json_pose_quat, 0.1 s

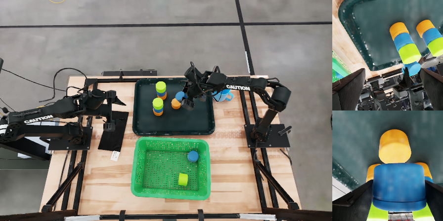R 195 -74 120, 12 53 -84, -97 25 1, 51. L 81 207 193, 21 -69 -69, 95 -1 31, 61. Camera -301 4 1036, 42 1 -91, -1 -100 -1
{"right": {"position": [0.195, -0.074, 0.120], "rotation": [0.219, -0.588, 0.758, 0.178], "gripper": 0.051}, "left": {"position": [0.081, 0.207, 0.193], "rotation": [0.361, 0.695, 0.602, -0.158], "gripper": 0.061}}

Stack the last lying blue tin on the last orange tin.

{"right": {"position": [0.199, -0.062, 0.111], "rotation": [0.287, -0.570, 0.735, 0.231], "gripper": 0.038}, "left": {"rotation": [0.361, 0.694, 0.602, -0.159], "gripper": 0.062}}
